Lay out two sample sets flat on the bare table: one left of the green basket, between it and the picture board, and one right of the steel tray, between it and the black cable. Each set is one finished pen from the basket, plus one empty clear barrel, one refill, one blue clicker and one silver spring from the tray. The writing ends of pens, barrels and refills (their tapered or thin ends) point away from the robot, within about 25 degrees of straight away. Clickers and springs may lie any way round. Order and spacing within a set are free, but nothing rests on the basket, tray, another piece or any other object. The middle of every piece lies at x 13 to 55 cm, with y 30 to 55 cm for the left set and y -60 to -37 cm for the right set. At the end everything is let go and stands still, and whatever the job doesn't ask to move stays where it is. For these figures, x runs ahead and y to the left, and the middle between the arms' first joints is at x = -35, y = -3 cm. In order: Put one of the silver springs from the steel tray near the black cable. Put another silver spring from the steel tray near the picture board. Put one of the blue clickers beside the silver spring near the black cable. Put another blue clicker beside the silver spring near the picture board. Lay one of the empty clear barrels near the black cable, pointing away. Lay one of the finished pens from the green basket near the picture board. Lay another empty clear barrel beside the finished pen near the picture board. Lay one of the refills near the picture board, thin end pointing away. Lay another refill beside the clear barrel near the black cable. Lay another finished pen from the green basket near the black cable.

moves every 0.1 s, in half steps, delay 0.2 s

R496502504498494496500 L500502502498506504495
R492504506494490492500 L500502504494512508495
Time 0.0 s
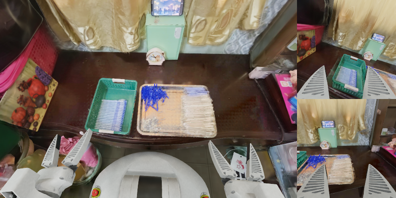C563 R565627273507539592599505491119e533575114 L430620282505536593595470506119e438575118

R485506515489478487495 L503500512489524517495e407534521
R479508523485466479495 L505500520485534523495e374552541
R470508532479456473495 L511502525480548531495
R462508536476450471495 L514502529478554533495
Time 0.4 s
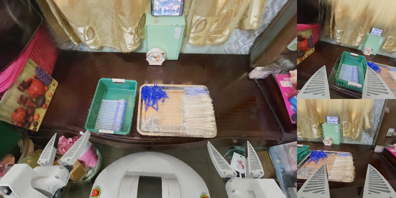C563 R564629274500544590600497501115e540581117 L428622283512543589598479498112e427579122

R458506540476448469495 L512498533478554535495
R460506542478448467495 L506498536480554537495
R464502546478446465495 L498498536480554539495e315430672
R470506544476446465495e688488706 L496500532478554541495e335370667
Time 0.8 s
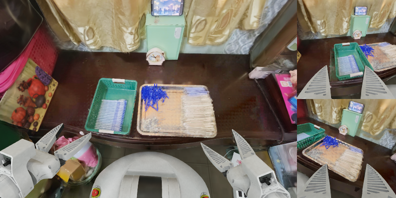C563 R557633279482562577591481537107e570598135 L431624287529562573594497465104e396589144

R479502547478448463495 L490504531476554543495e371332667
R478504545478448463495 L492506531474556543495e413312665
R483500549480450463495 L498506532474556541495
R489496555482450463495 L500510532474554541495
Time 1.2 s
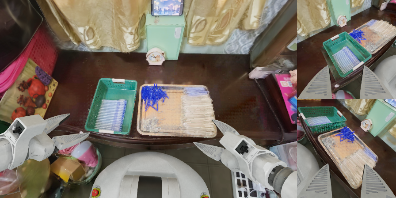C563 R548637285471579554565475572099e602597172 L431626292534580549573510433096e369568176

R484492567484450463495e533386693 L508512540474542539495
R495482560493468474495e511424636 L508510530486524529495
R488484573490460468495e485440657 L509490560484526539495e531516693
R463500586486452465495e454450683 L519492593475534551495e569492775
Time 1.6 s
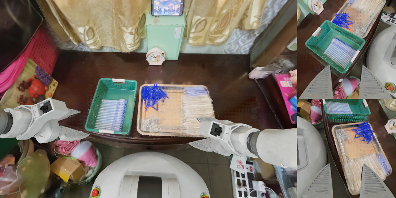C563 R541642288473591532537479591090e613582202 L433634293526594523547508412089e366543203

R464492576492462472495e458456649 L525480591478530545495e568476757
R477482561499472480495e470460606 L533464588482530541495e567460735
R491470551505484488495e483466563 L531448584488528541495e566444709
R498472534506496496495 L522436579494526538495e560432679
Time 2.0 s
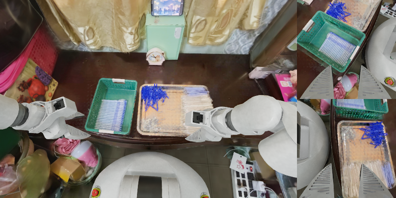C563 R537647293479596520519484597083e610577220 L432640294522596515544504410082e367547213

R501490512502500500495 L512430571500522534495e552426643
R502496504500500500495 L503430564504518530495e542428606
R500498502500500500495 L497434556507512522495e530438570
R500500500500500500495 L497442546509506512495e516456535
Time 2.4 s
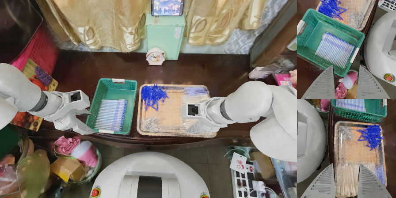C563 R536643299483596520511482598073e608573228 L437642298513599505535500406073e371547231

R500500500500500500495 L502462532508500502495
R500500500500500500495 L501490510504498500495
R500500500500500500495 L500498502502500500495
R500500500500500500495 L500500498500500500495
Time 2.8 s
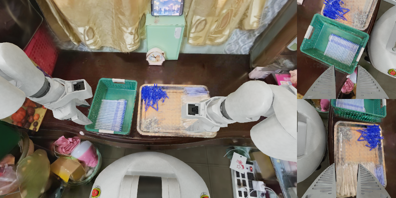C563 R536643299483596520511482598065e608573228 L436634304506600508531505405065e375540239

R500500500500500500495 L500500498500500500495
R500500500500500500495 L500500498500500500495
R500500500500500500495 L500500500500500500495
R500500500500500500495 L500500500500500500495
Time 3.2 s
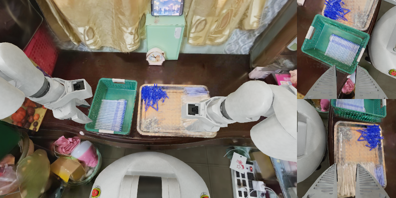C563 R536643299483596520511482598056e608573228 L436634304506599508531506405058e375540239

R500500500500500500495 L500500500500500500495
R500500500500500500495 L500500500500500500495
R500500500500500500495 L500500500500500500495
R500500500500500500495 L500500500500500500495
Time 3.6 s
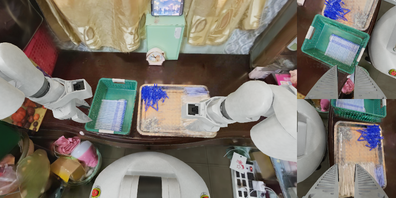C563 R536643299483596520511482598049e608573228 L436634304506599508531506405051e375540239

R500500500500500500495 L500500500500500500495
R500500500500500500495 L500500500500500500495
R500500500500500500495 L500500500500500500495
R500500500500500500495 L500500500500500500495
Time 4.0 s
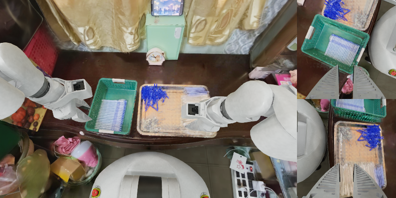C563 R536643299483596520511482598040e608573228 L436634304506599508531506405042e375540239

R500500500500500500495 L500500500500500500495
R500500500500500500495 L500500500500500500495
R500500500500500500495 L500500500500500500495
R500500500500500500495 L500500500500500500495
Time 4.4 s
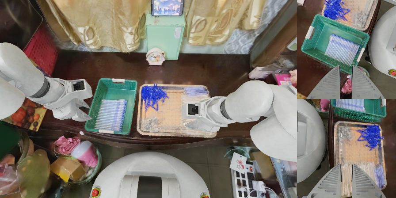C563 R536643299483596520511482598032e608573228 L436634304506599508531506405035e375540239

R500500500500500500495 L500500500500500500495
R500500500500500500495 L500500500500500500495
R500500500500500500495 L500500500500500500495
R500500500500500500495 L500500500500500500495
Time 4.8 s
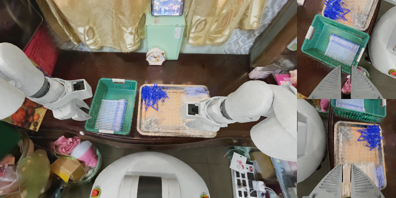C563 R536643299483596520511482598023e608573228 L436634304506599508531506405026e375540239

R500500500500500500495 L500500500500500500495
L500500500500500500495
L500500500500500500495
hold
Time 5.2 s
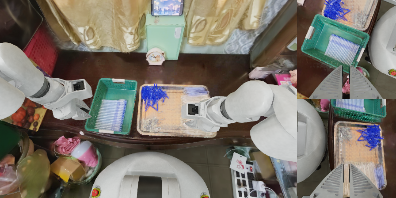C563 R536643299483596520511482598015e608573228 L436634304506599508531506405020e375540239

hold
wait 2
R492506504498496498500 L502502502
R485512511498492494500 L504504506500502502500
R463518528495484490500 L509510512502506502500
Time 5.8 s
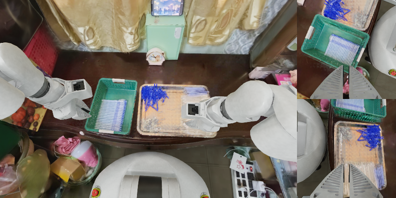C563 R536643299483596520511482598014e608573228 L436634304506599508531506405015e375540239

R448526537491476486500e447474585 L513508521504510504500
R429532550489468483500e422464606 L517514525504514504500e515484523
R418526567491464482500 L522514529504514504500e517480525
R419532561491466482500 L522500543510514503500
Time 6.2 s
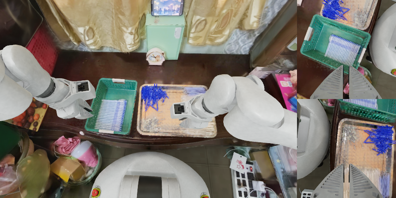C563 R529652301490599510497490599014e600572240 L438638305504600508527506404015e376541241

R428542546491470484500 L524506535508516504500
R448542531493480488500e419482549 L522512529506514504500
R463538520496486492500e444480533 L517512525504512504500e517484523
R479518519500492498500 L513508519504510504500e515476517
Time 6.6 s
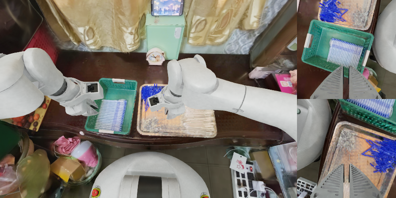C563 R517661311500600501476499597014e581569256 L441641310503599511518511402015e379539246

R488512507 L511490525506506502500
R496510498 L509492516
R496508494e498490504 L506498506
R498506494e500488504 L504498502
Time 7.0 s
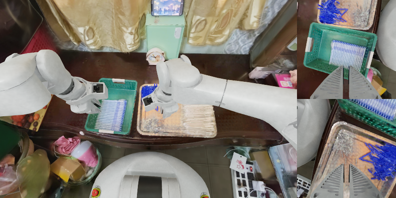C563 R513664314502600500472500596014e575567259 L443642313501599513513513402015e381537249

R496496504
R496498502
hold
hold
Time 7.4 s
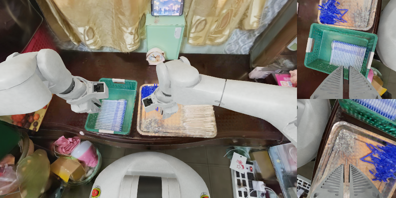C563 R513665313502600500472501596014e575565260 L444642313501599513513513402015e382537249

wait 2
Re500472508
Re499444516
R501488514
R501488512
R504502502
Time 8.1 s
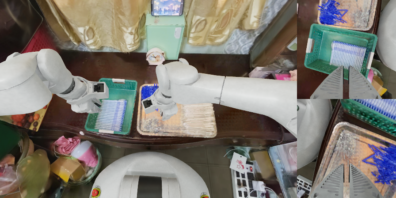C563 R513666312502600499472502596014e574561261 L444642313501599513512513402015e382537249

R506508496
R504506496
hold
hold
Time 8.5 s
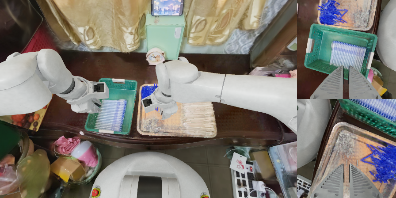C563 R513666313502600499471501596014e574560261 L444642313501599513512513402015e382537249

hold
hold
hold
hold
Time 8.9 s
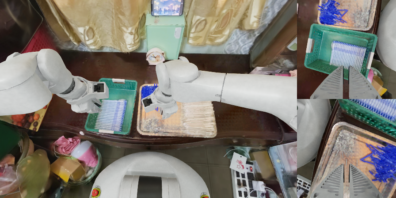C563 R513665313502600500472501596014e574559262 L444642313501599513512513402015e382537249

R500504500
R500508500
R502512500
R502514498
R502514496e496492502
R502516496500502500500e496490504
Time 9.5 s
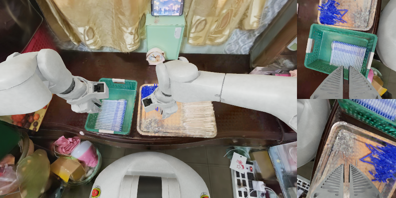C563 R513666314502600500472500596014e574559262 L444642313501599513512513402015e382537249

R498506504
R500504504
R502508502
R504512500
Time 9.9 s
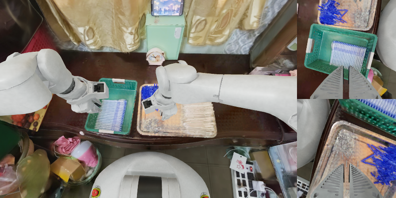C563 R513669313502600500472501596014e574558262 L444642313501599513512513402015e382537249

R502516498
R502514496
R502514496
R502516496
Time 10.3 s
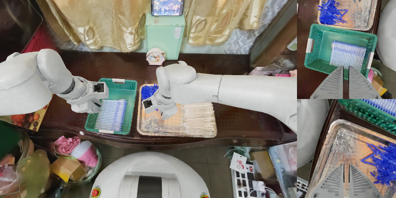C563 R513670314502600500473500596014e573559262 L444642313501599513512513402015e382537249

R502518498500502500500
R502514498e496498502
R502514498e496496502
R500508504
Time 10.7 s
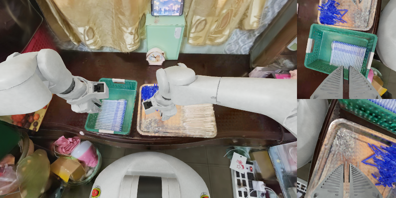C563 R513672313502600500473500596014e573560262 L444642313501599513512513402015e382537249

R500510502
R502510498
R502512496
R502512496
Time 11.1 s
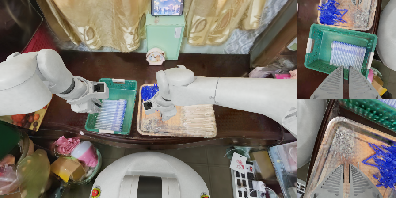C563 R513674314502600501473500596014e572560262 L444642313501599513512513402015e382537249

R500510496
R500508496
R502508498
R502508498
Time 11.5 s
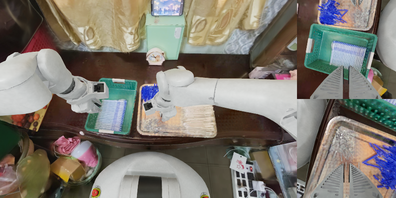C563 R513675314502600500473500596014e572560262 L444642313501599513512513402015e382537249

R502508498
R502506498
R502506500
R502506500
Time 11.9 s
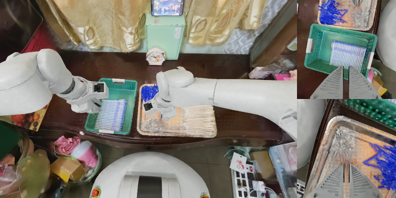C563 R513676313502600500473500596014e572561262 L444642313501599513512513402015e382537249

R502506500
R500506500
R500506500
hold
hold
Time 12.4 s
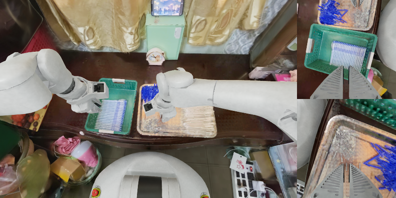C563 R513676313502600500473500596014e572561262 L444642313501599513512513402015e382537249

R500502502
R500504502
R500504500
R502504500
R500500500
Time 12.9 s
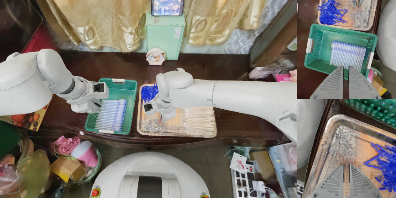C563 R513677313502600500473500596014e572562262 L444642313501599513512513402015e382537249

hold
R500498500
R500496500
R500494500
R502494500
R502494500
R502494502
R502496502
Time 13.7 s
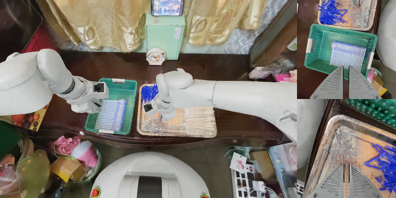C563 R513677313502600500473500596014e572562262 L444642313501599513512513402015e382537249

R502500504
R502500504
hold
hold
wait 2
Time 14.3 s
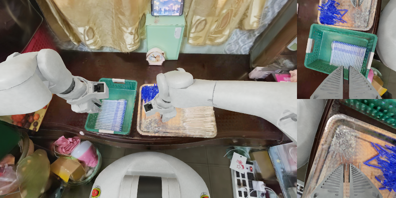C563 R513677313502600500473500596014e572562262 L444642313501599513512513402015e382537249

hold
R500502498
R500504498498500500500
R500504498
R500504496
R500504496
R500504496
R500504496
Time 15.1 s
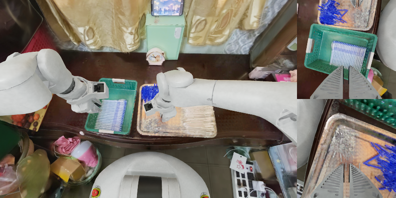C563 R513677314502600500473501596014e572562262 L444642313501599513512513402015e382537249

R500504496
R500504496
R500504496
R500504496
R500504496
R500504496500500500495
R500504496500500500495
R500502498500500500495
R502500498498502500495
R502500498498502500495
hold
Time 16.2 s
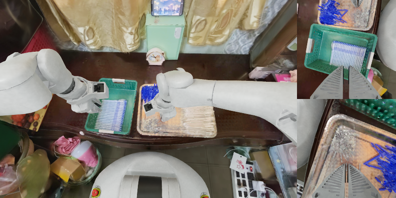C563 R513677313502600500473501596005e572562262 L444642313501599513512513402015e382537249

hold
hold
R500494498500500500508
R500488498
R510466499
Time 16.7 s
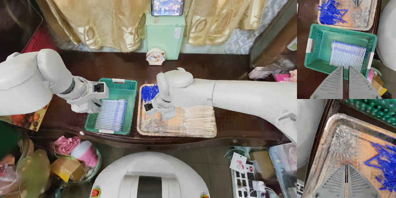C563 R514677313502600499473501596004e572562262 L444642313501599513512513402015e382537249

R524448505
R520460507
R510482505
R502494502
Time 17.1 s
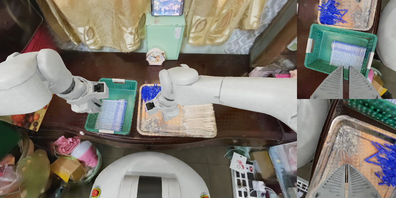C563 R516672312502600499473501596004e574559262 L444642313501599513512513402015e382537249

R500494502
R500494504
R500494504
R500496502
hold
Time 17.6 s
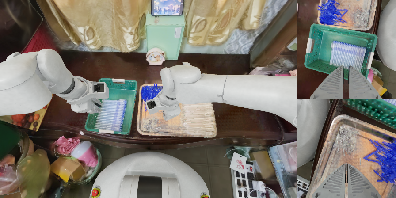C563 R516671313502600499473501596004e575558261 L444642313501599513512513402015e382537249

hold
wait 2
Le504470502
Le510442505
L501482518e516424505
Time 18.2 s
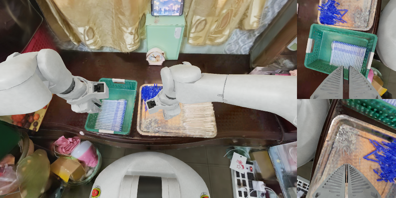C563 R516670313502600499473501596004e575557262 L444643312501599512512512401015e382535249

L501486514e520422505
L499482518e526418503
L497482518e532412502
L495484518506498500500e538408502
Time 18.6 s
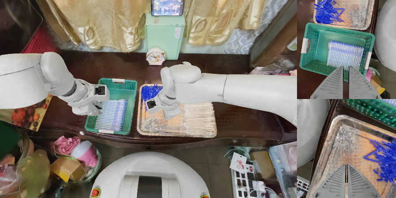C563 R516670313502600499473501596004e575557262 L444644311501599511511511401015e385525251

L493488514e544408500
L488492509e552408501
L484494507502494500500e554412499
L485492513504494500500
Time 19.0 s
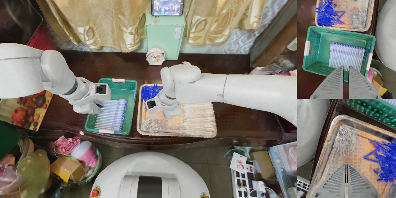C563 R516670313502600499473501596004e575557262 L446643312502599512510512401015e390514252

L485490515504494500500
L482506495498494500500
L486506495
L490504497
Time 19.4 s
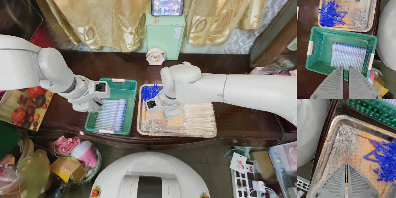C563 R516670313502600499473501596004e575557262 L445642314502599514510513401015e395506252

L492504496
L494504496
L496504498
L498502498
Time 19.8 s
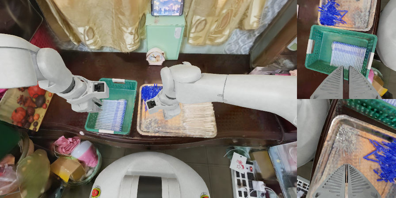C563 R516670313502600499473501596004e575557262 L444642314502599513512513402015e396504252

hold
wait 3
R508492502 L504502500
R516484501 L510500501
R540470502 L534504504498496498500
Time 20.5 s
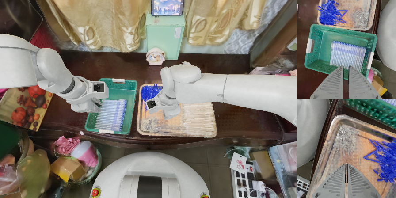C563 R516670313502600499473501596004e575557262 L444642313501599513512513402015e397504252

R560462503502500500500 L552512507498494498500
R591462509 L575524508496492498500
R613464512504500498500 L597530507492492496500
R627476513 L608534506492492496500
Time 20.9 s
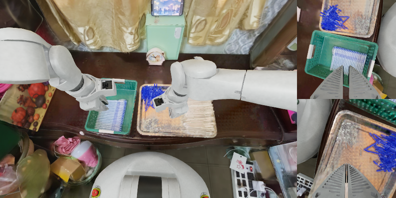C563 R525664313502600500474501597004e583552259 L453642315504599513515512402015e402505256

R629486513504500498500 L613534508492490496500
R631494511506500498500e563476448 L613538508492490496500
R631496511e557478447 L613542508492490496500
R627492519506498500500 L610552506492492496500
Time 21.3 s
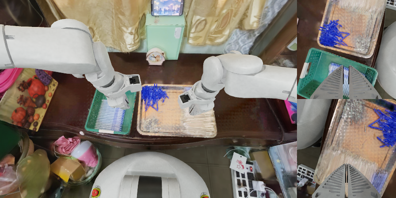C563 R546661315503600501474499597004e596548251 L474646318507599509522507403015e415510265

R629494517 L606560506492492496500
R631504509504500498500 L600570505494492496500
R631510509 L594574501494492496500
R629520509504500498500 L574566498494494496500
